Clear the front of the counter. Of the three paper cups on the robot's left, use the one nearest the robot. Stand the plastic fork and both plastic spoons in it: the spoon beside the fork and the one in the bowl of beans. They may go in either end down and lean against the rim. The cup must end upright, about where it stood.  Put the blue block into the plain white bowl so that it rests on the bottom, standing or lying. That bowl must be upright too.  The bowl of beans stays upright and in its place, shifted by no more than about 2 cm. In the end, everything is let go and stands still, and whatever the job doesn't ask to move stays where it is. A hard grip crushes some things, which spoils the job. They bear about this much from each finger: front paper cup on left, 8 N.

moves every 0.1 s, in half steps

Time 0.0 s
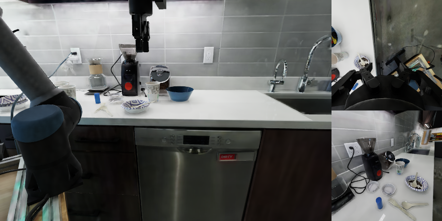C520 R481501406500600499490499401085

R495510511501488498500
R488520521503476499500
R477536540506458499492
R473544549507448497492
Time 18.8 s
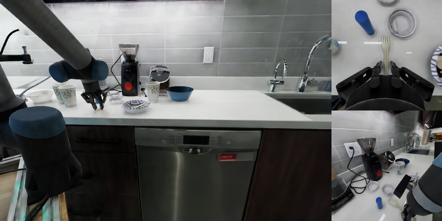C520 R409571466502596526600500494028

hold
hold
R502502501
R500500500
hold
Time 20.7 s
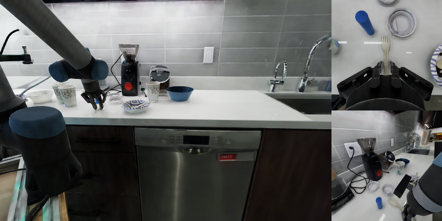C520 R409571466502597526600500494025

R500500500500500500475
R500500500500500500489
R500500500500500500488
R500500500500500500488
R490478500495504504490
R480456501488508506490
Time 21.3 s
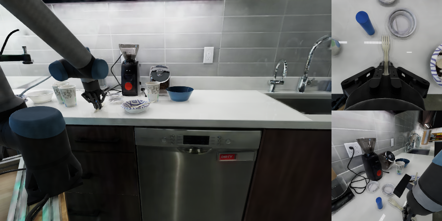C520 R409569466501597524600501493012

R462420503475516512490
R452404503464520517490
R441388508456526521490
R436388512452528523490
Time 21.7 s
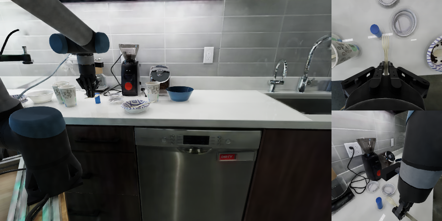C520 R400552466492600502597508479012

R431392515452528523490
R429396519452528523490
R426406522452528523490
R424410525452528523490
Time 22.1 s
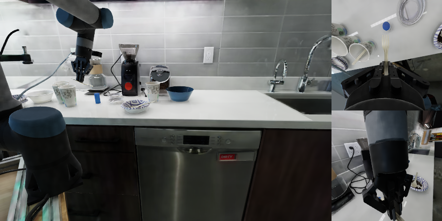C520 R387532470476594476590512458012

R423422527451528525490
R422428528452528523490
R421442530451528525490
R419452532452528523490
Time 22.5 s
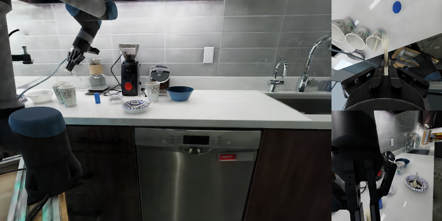C520 R375520474459581457581510442012

R424470532452526523490
R429480531456526521490
R446494526466520518490
R459500520474516513490
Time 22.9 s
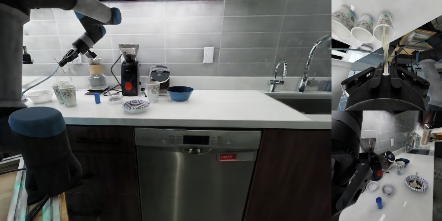C520 R362515479441560446569502427012

R478504511487506505490
R489504505493502503490
R497504501
R499504502
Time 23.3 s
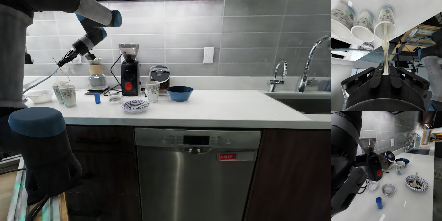C520 R360515480439556444567500426012

R499504502
R499504502
R499504502
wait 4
R500524500
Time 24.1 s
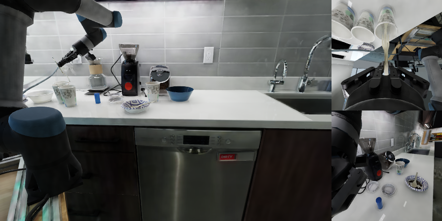C520 R360516480439556444567500426012

R497546501
R497582501
R497600501
R501608498
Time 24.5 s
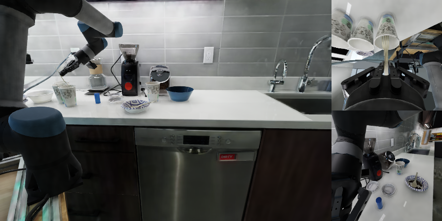C520 R360528481439556444567500426012

R501600498
R501578498
R500558500
R501528498498500499516
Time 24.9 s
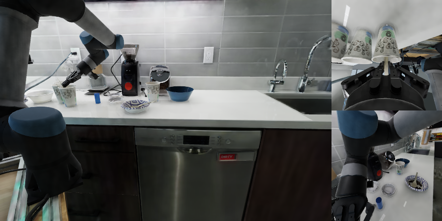C520 R360543481439556444567500426012

R501514498498500499516
R501502498500500500516
R500502500500500500506
hold
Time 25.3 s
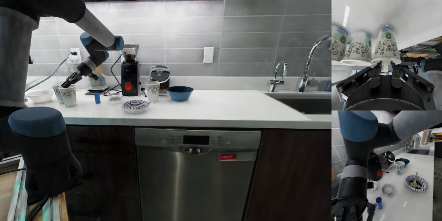C520 R360544481439556444567500426028

hold
hold
R510480507504496501500
R521462515509492504500
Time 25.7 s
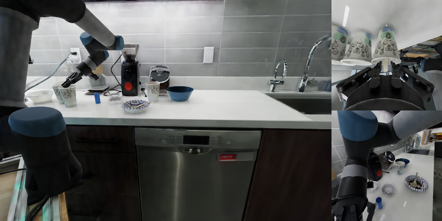C520 R360543481439556444568501427028

R551448518523478509500
R571446517534468514500
R596464506542460517500
R604482494543458518500
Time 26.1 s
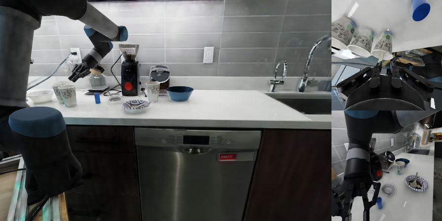C520 R373536483445563444580520444028

R612498483543458518500
R610502482545456516500
R610504482543458518500
R610504482545458516500
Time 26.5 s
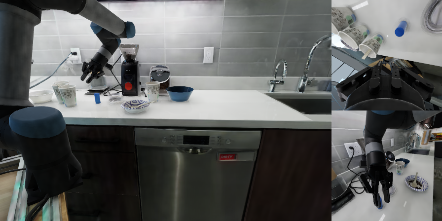C520 R393537480452571449588541476028

R610504482543458518500
R609506480545456516500
R609506480543456518500
R610504479545458516500
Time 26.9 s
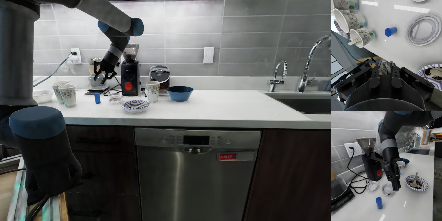C520 R409538477457578456585552508028

R611504480543458518500
R609506480545458516500
R609506480543456518500
R609506480545458516500
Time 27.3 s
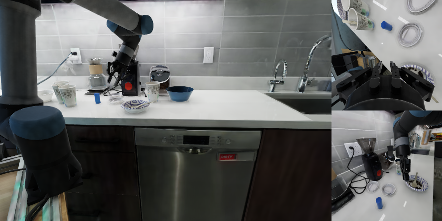C520 R429539474458584466572554544028

R609504480543458518500
R609504480545458516500
R609504480543456518500
R609504480545456516500
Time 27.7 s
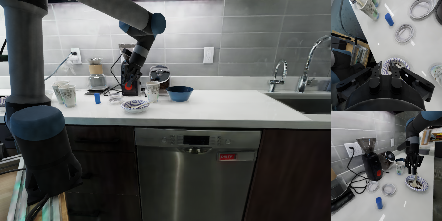C520 R450541470455587479547543577028

R609506480543458518500
R609506480545458516500
R607516482543458518500
R605522483543458518500
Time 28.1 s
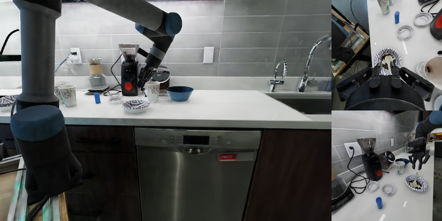C520 R469543466449586490519522596028

R594538485540460516500
R582548487539462515500
R557552491528474509500
R541550494519484508500
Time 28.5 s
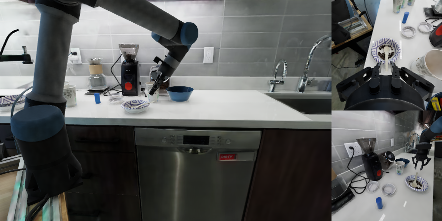C520 R482551464443582497498502600028

R519528496506494502500
R511514498
hold
hold
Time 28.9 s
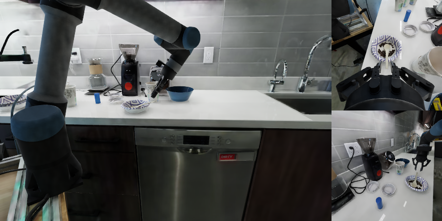C520 R484554464443582497495500600028

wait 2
R496514502
R491528506
R489540505502502501500
R491540503
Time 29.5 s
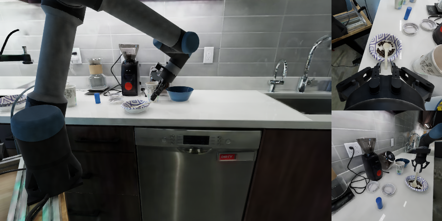C520 R483559465443582498496500600028

R493534500
R496526499
R497514501
R497506501
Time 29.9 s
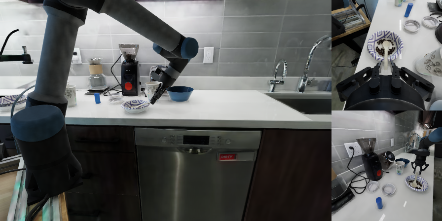C520 R482562465443582498496499600028

R497500501499502502472
R497500501499502502472
R497500501500500500475
R500500500500500500490
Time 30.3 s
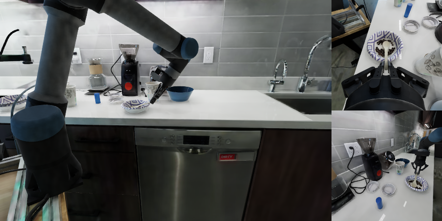C520 R482563465443582499497500600010

R500500500498500499490
R500500500498500499490
hold
hold
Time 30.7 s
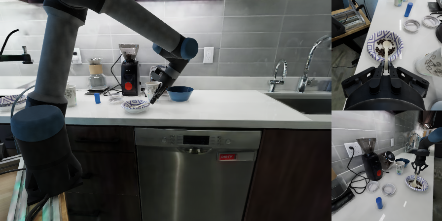C520 R482563465443582498497500600010

R497470498498502499490
R492442497495506497490
R481402489485520487490
R472382481474532477490
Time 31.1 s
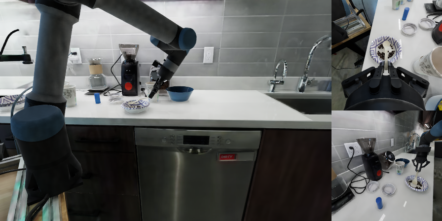C520 R480552464446584497504506600010

R445374481466542469490
R421382487464544468490
R392408498464546468490
R378426503466546469490
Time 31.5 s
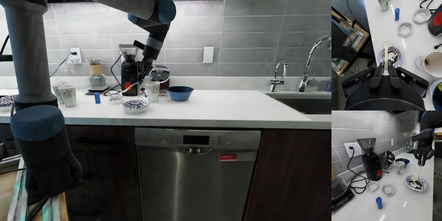C520 R468534462460591491530522593010

R365442509465546470490
R363442512465544470490
R359446517463544469490
R359446521464544468490
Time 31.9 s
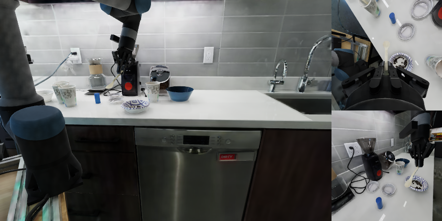C520 R444524464473594479559533574010

R358448526464546468490
R359450528466546469490
R358454536465546470490
R355456540465544470490
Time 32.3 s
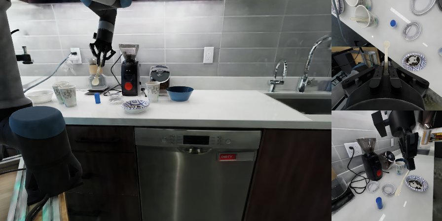C520 R415514470484591462585532542010

R356460546463544469490
R355464548463544469490
R356474553463546469490
R356478556465546470490
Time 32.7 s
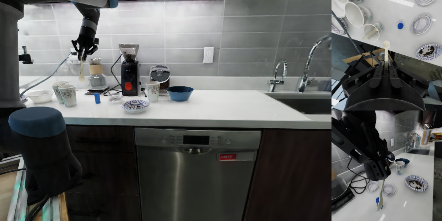C520 R389508479488583446598520509010

R362490558465544470490
R368498557466542472490
R398506546473532476490
R422506536481524482490
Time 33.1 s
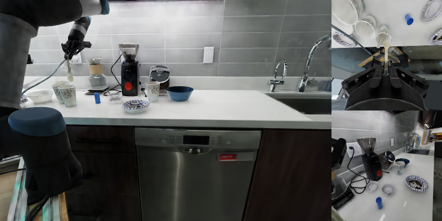C520 R369507487487574434599504485010

R460504519490512490490
R482502509495506497490
hold
hold
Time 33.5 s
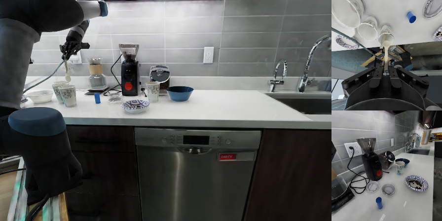C520 R364508490486572432598500479010

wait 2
R499524502
R501546503
R499582502
R500598500
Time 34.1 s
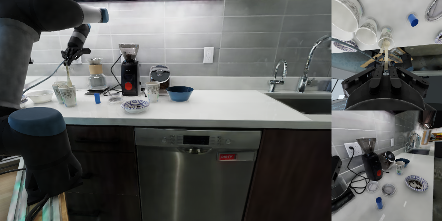C520 R364518490486571431598500479010

R501604498
R501596498
R501572498
R501552498
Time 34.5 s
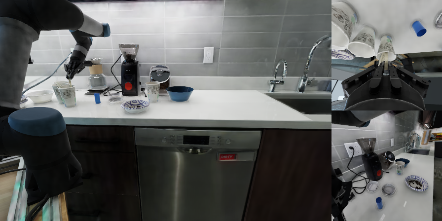C520 R364535490486571431598500479010

R501524498502500501518
R501510498500500500518
R501500498500500500518
R500496500500500500507
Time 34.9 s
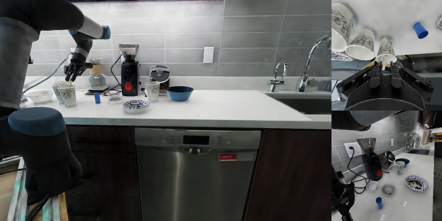C520 R364537490486571431598500479028

R500498500
hold
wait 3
R503484509503494502500
R506470519507490505500
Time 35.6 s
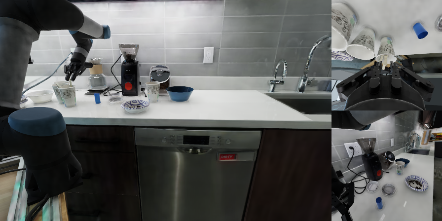C520 R364535491486572432598501481028

R515462527516474511500
R519466528525462517500
R533478526531452522500
R542484520533450523500
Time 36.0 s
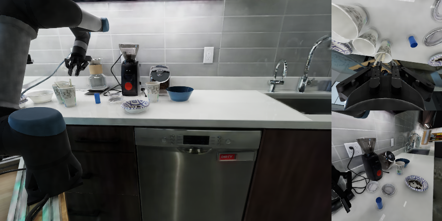C520 R369530496493580441599513505028

R551500511531450522507
R551508507531450522507
R552518502531450522509
R550520501533450523500
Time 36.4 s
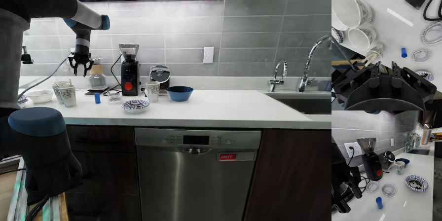C520 R378532497497590457590522539037

R552522499533450523507
R550520498533450523500
R550520498531450522507
R550522498531450522500
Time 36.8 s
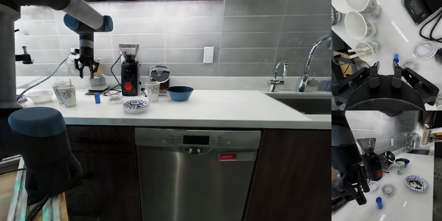C520 R387536497495597475569522569045

R547526499531450522507
R544528499533450523500
R539536500533450523507
R534540500533450523500
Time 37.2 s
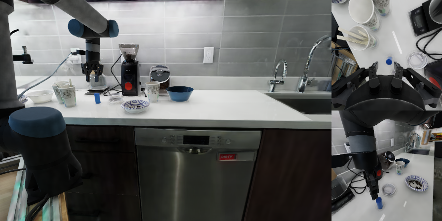C520 R393541497488599490545515588050

R524544500530452521506
R516542501528456519500
R508540503521468515500
R503538499515480510500
